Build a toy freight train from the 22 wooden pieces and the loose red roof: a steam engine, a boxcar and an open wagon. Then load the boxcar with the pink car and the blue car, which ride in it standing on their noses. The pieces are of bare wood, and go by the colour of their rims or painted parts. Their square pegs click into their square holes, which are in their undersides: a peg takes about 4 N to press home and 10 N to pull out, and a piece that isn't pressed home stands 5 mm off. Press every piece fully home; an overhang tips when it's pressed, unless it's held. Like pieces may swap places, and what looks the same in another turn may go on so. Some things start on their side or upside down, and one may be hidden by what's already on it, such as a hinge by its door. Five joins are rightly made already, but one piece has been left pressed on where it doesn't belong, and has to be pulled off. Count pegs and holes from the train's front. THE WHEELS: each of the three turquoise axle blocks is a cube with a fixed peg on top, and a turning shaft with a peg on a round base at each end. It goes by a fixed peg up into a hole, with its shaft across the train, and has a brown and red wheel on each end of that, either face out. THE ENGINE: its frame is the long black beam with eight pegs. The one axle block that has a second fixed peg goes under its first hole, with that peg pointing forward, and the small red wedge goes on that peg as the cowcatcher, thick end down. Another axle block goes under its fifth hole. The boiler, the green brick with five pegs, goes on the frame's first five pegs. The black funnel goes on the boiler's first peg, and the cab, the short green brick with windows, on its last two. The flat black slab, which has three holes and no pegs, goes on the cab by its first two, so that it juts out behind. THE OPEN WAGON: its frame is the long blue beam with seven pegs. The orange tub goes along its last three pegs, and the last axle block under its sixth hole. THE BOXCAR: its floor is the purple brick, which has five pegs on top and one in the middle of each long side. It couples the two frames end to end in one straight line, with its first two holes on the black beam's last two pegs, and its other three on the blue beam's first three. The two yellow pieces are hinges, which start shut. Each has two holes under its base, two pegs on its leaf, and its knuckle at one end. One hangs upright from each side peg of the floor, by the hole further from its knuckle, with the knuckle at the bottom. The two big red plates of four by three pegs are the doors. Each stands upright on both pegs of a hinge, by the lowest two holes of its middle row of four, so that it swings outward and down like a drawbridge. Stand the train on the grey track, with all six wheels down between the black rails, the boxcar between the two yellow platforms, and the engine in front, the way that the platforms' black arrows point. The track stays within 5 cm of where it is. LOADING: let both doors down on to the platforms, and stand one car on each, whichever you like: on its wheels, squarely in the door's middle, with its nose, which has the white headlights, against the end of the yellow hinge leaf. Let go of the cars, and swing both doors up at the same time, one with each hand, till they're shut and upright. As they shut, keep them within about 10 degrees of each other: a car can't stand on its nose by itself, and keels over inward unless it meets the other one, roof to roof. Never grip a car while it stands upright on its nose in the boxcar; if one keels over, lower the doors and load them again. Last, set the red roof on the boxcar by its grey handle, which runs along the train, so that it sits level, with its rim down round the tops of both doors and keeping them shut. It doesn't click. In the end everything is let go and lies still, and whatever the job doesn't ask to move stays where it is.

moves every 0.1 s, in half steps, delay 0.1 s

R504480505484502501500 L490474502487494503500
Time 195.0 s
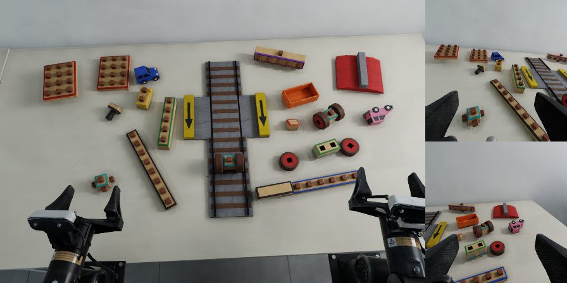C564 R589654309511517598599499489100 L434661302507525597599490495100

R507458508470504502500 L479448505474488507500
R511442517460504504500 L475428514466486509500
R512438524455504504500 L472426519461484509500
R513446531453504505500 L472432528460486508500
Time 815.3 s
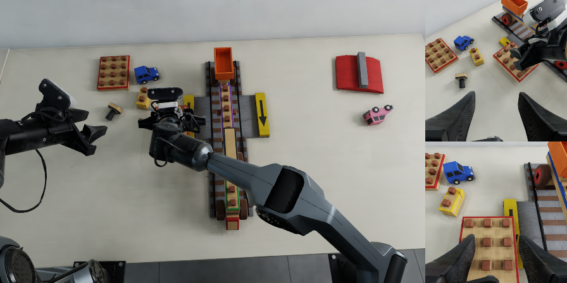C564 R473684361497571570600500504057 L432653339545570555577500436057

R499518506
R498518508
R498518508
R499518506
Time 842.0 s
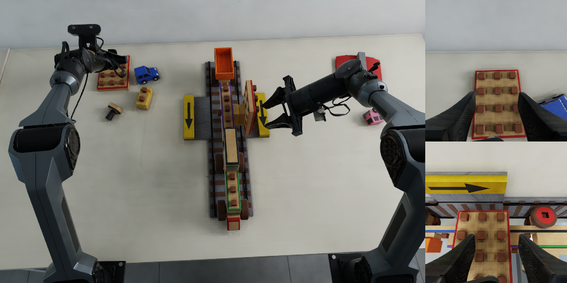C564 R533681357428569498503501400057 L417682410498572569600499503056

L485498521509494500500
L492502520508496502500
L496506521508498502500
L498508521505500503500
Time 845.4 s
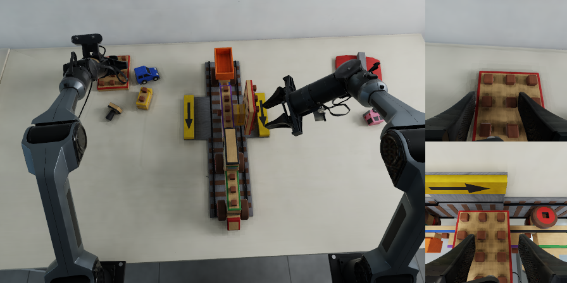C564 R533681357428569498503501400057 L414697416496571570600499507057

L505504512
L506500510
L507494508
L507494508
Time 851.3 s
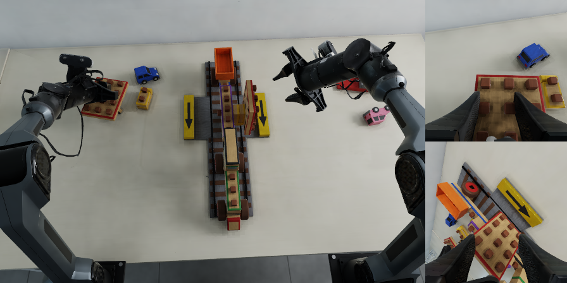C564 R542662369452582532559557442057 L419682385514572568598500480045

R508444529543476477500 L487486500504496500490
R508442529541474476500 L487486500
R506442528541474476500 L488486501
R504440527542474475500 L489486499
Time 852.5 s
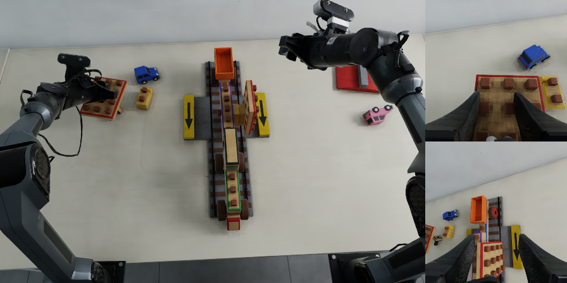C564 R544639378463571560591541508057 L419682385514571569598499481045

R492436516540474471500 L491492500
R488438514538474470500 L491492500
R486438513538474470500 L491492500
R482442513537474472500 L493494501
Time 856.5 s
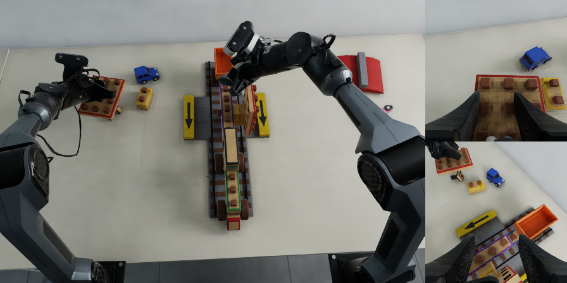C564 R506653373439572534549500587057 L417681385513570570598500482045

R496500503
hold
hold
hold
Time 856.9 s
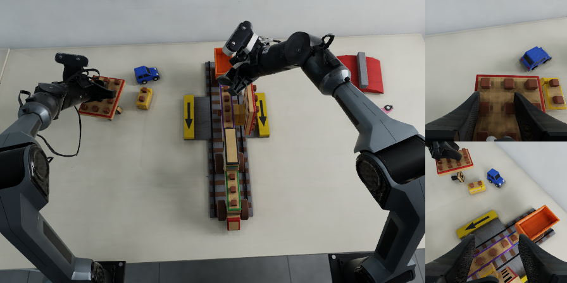C564 R506653373439571534549500587057 L417681385513570570598500482045

hold
L527488505
L554476510
L574468513499502502490
L589462515
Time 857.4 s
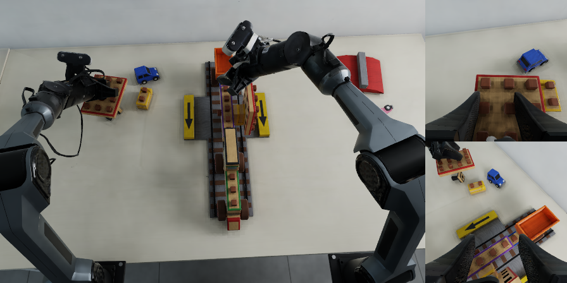C564 R506653373439571534548500587057 L425678385513571569598500482045

L588460516504502502490
L580460514
L552472513
L532500508
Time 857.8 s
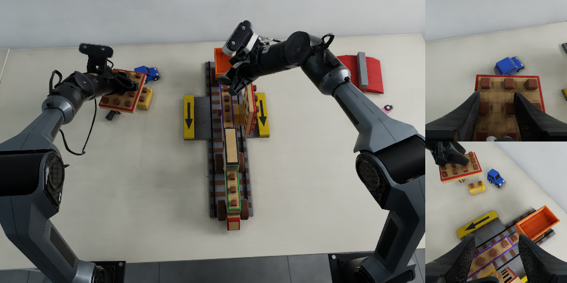C564 R506653373439571534548500587057 L437674386513571569598500482045

L521520504
L515532501
L519538498
L519536498
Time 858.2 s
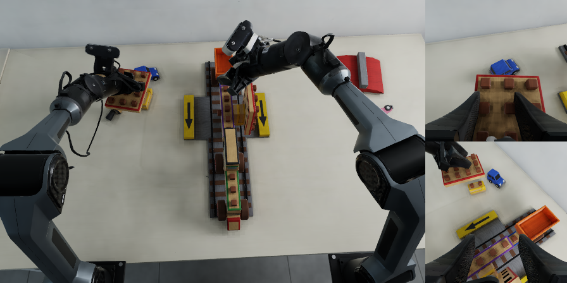C564 R506653373439571534548500587057 L438677386512570571598501482045

L516530499
L513526500
L511526501
L512526499
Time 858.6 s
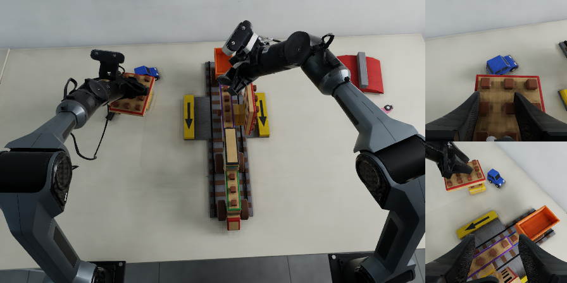C564 R506653373439571534548500587057 L439679386512569571598501483045

L512528499
L512526499
L509520500
L507514499
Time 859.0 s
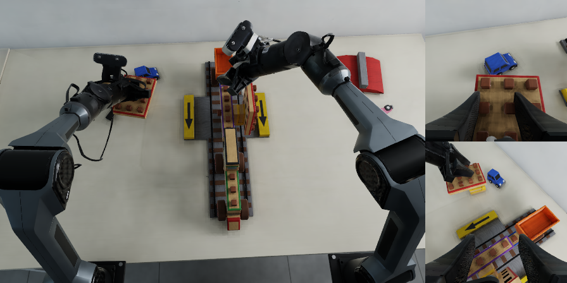C564 R506653373439571534548500587057 L440682386512569571598501482045

L507512499
L507512499
L507510499
L507510499
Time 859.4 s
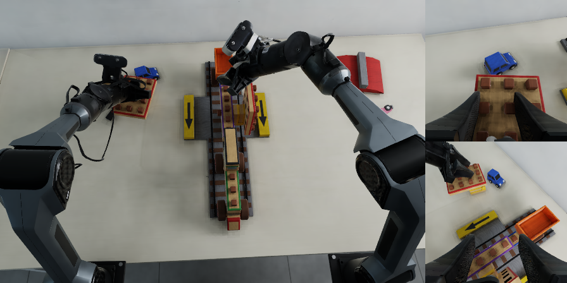C564 R506653373439571534548500587057 L440682386512569571598501483045

L507510499
L506510501
L506510501
L506510501
L509510500
L508510502
L506510501
L506510501
L506510501
L506510501
L506510501
L506508501
L504504500
hold
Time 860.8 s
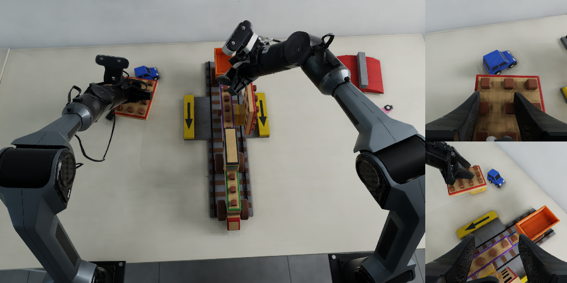C564 R505653373439571534548500588057 L441683385512570570598501482045

hold
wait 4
L503504499
L505510498499498497490
L505514498
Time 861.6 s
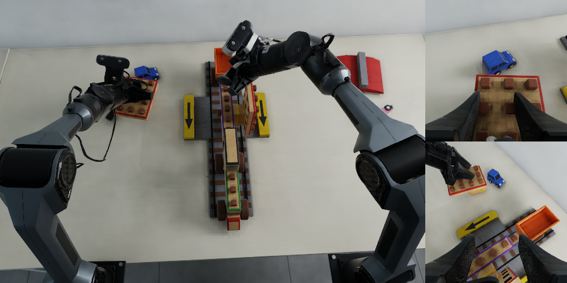C564 R505653373439571534548500588057 L441683386512569571598501482045

L506516497
L505516496
L505512496
L505510496
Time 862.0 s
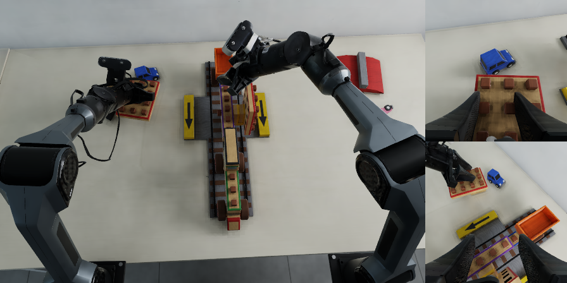C564 R505653373439571534548500588057 L442685385512569571599500483045

L503506495
L502506496
L502506496
L502504496
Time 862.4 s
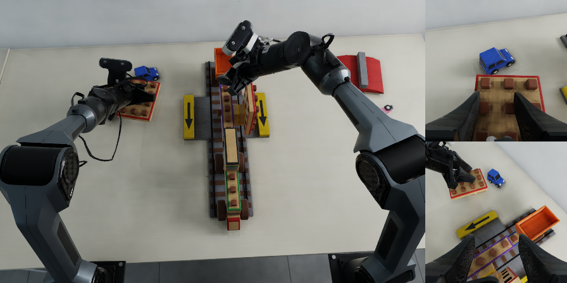C564 R505653373439571534548500588057 L442685385512569571599500483045

L502504496
L500504496
L502504496
L502504496
L501504498
L501504498
L499504497
L501504498
L501504498
L501504498
L501502498
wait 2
L499502497
L500502496
L500504496
L499504497
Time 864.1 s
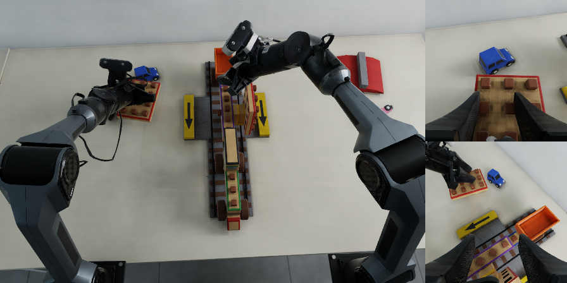C564 R505653373439571534548500588057 L442686385512570571599500483045

hold
L499504497
L499504497
L497506496
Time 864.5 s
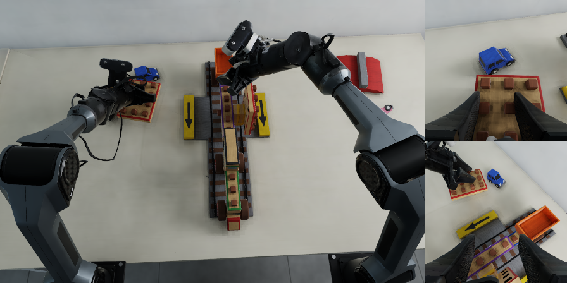C564 R505653373439571534548500588057 L442686385512569571598500483045

L497508496
L497510496
L497512496
L498512495497500501490
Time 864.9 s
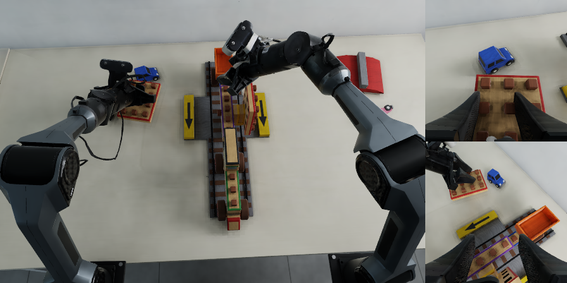C564 R505653373439571534548500588057 L442686385512569571598500483045

L498512495
L498514495
L498514495
L498514495
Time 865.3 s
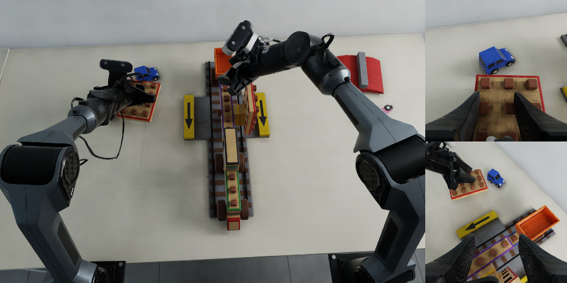C564 R505653373439571534548500588057 L442686385512569571599500483045

L498514495
L498514495
L498514495
L498514495
L500514496
L498514495
L498512495
L500512496
L498512495
L498512495
L498512495
L500504496
L497498496
L498500495
L500500496
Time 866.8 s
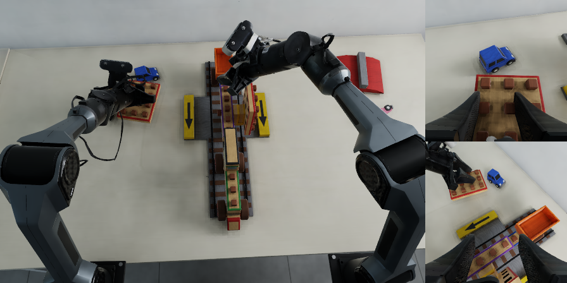C564 R505653373439571534548500588057 L442687385512570570598501483045

hold
L501498498
L501500498
L502500496
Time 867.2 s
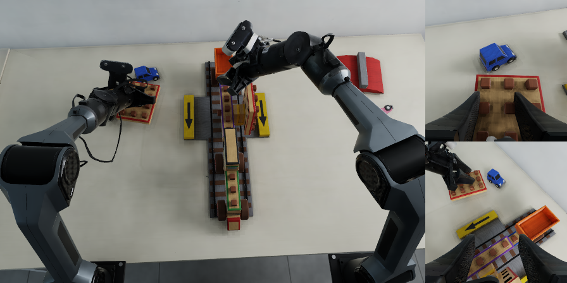C564 R505653373439571534548500588057 L442687384512571570598501483045

L501502498
L501502498
L500502500
L500504500
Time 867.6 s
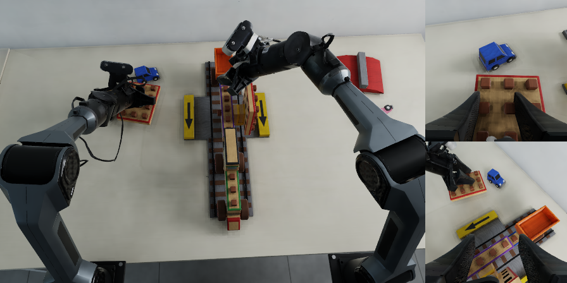C564 R505653373439571534548500588057 L442688384512570570598501483045

hold
hold
hold
hold
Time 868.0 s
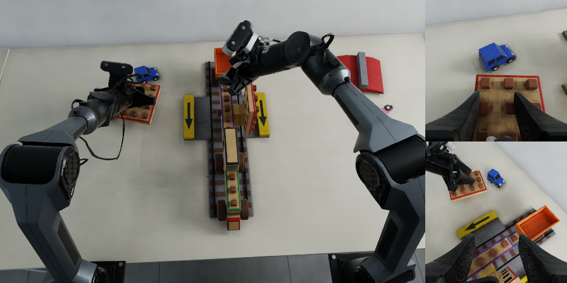C564 R505653373439571534548500588057 L442688384512570571598501482045

hold
hold
L499516493494500499490
L499532488492500498490
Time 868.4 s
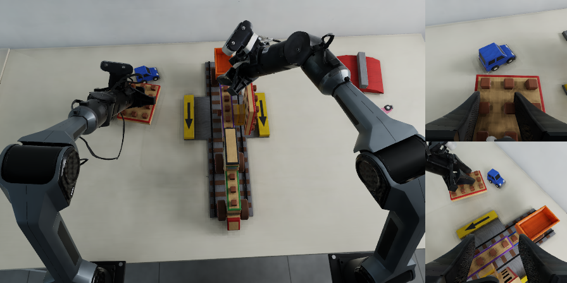C564 R505653373439571534548500588057 L442688384512570571599500483045

L500552478487502500490
L500574469481504502490
L501592460477504501490
L500610448472506501490
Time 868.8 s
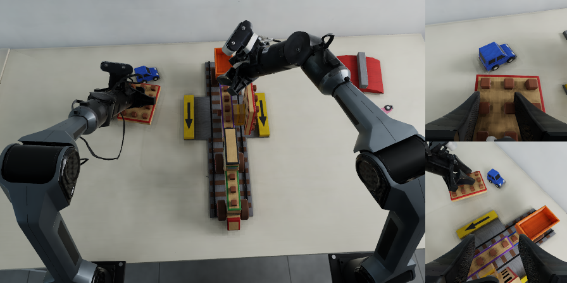C564 R505653373439571534548500588057 L442689384512570570599500483045

L499604450474506502490
L501596455476506503490
L499596454476504503490
L499596454476504503490
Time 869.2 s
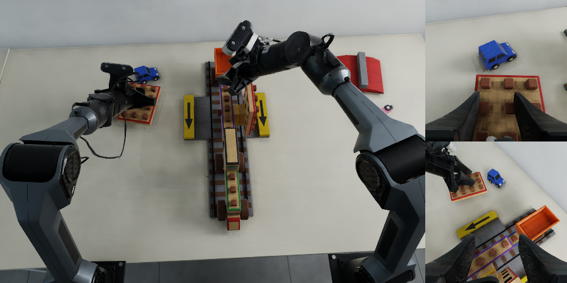C564 R505653373439571534548500588057 L442689384512570570599500483045

L499552475486504502490
L499508497498502499490
L501508498
L500510496497502501490
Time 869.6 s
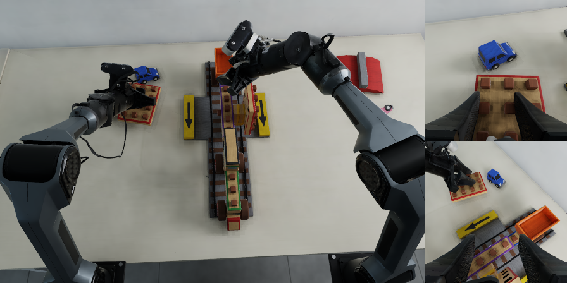C564 R505653373439571534548500588057 L442689384512570570599500483045

L500510496
L500512496
L500512496
L500512496
L500512496
L500512496
L500512496
L500510496
L500510496
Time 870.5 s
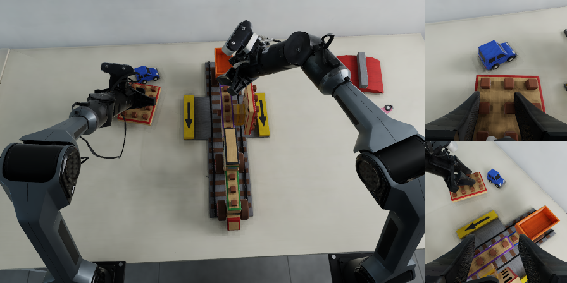C564 R505653373439571534548500588057 L442689384512570570598501483045

L500510496
L500510496
L500510496
L500510496
L500510496
L500510496
L500510496
L500510496
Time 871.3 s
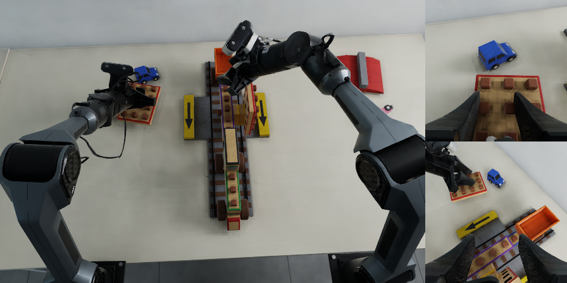C564 R505653373439571534548500588057 L442689384512570570598501482045

R495500470496498495500 L501480494497498496490
R491502439492498489500 L503456495498498495490
R493502444492498489500 L501454494498496495490
R494498434492498489500 L504428497502496492490
R498498425491500486500 L512420499504492484490
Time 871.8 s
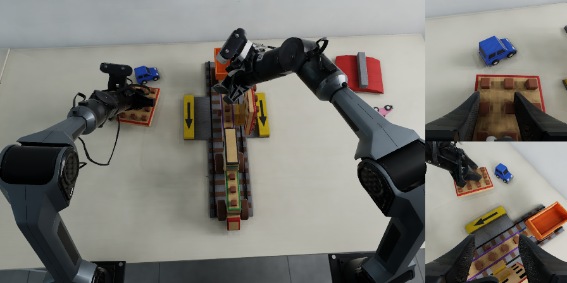C564 R503654365441575530547501588057 L442689382513574566598499483045

R506500413490500484500 L518416500503486477490
R507500409491500482500 L518416505506482471490
R512500407492502480500 L523420503505480469490
R518502408492502480500 L527422500502478465490
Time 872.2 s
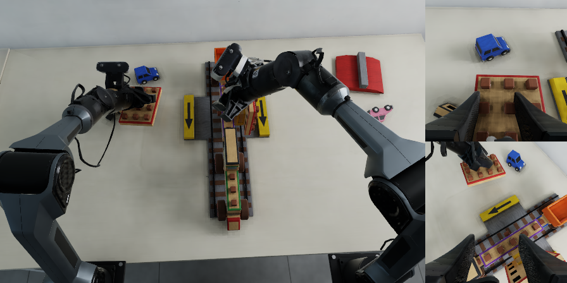C564 R503654349449583525547502588057 L445683379517576563598484492045

R518502430495502484500 L523428503504480471490
R519502445496502487500 L524428501501480467490
R519502451497504487500 L528430499500480466490
R517502466498504490500 L533430497496476460490
